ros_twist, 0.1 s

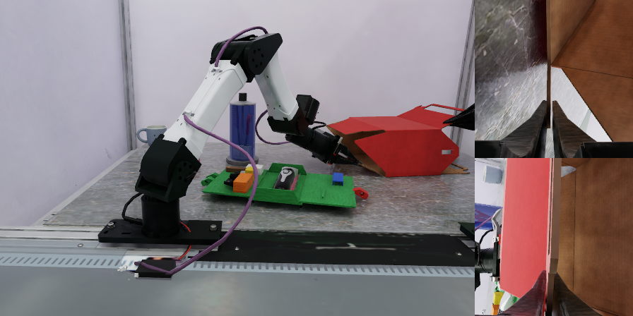R 442 -387 138, 72 65 -23, 7 -39 -92, 2. L 385 -126 35, 19 -88 -43, 7 -43 90, 2. Camera -551 157 300, 96 4 -26, 4 -100 0

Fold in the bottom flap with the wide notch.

right_twist: {linear: {x: 0.000, y: 0.000, z: 0.000}, angular: {x: 0.00, y: 0.00, z: 0.00}}
right_gripper: {position: 0.000}
left_twist: {linear: {x: 0.000, y: -0.002, z: 0.004}, angular: {x: 0.00, y: 0.00, z: 0.00}}
left_gripper: {position: 0.000}
